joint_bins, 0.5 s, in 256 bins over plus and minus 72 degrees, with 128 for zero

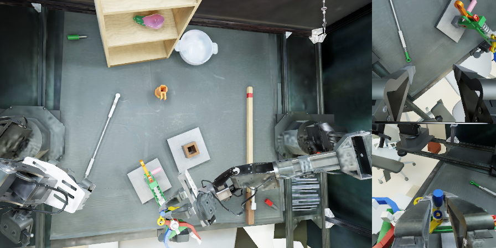R joints 15 15 20 -28 -21 23, -196 86 176, -42 86 -29, 90 44 0, 12. L joints -33 -48 42 2 71 86, -97 288 225, -19 -37 -91, -45 -79 41, 55. Camera -4 200 850, 6 -26 -96, -1 -97 26

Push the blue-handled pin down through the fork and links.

128 128 127 127 129 129 2 128 128 128 128 128 128 230
